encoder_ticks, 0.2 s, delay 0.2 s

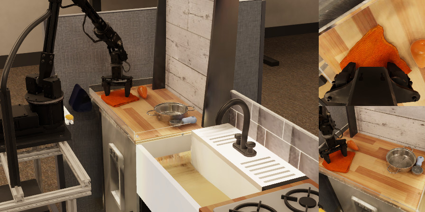R joints 33 17 30 2 41 -31, 257 157 18, 2 0 -100, 88 -48 1, 50. Camera -220 -1189 543, 39 84 -37, 91 -42 1
2423,2244,2387,2072,2513,1700,50

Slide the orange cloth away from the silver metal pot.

2435,2248,2384,2072,2515,1710,50
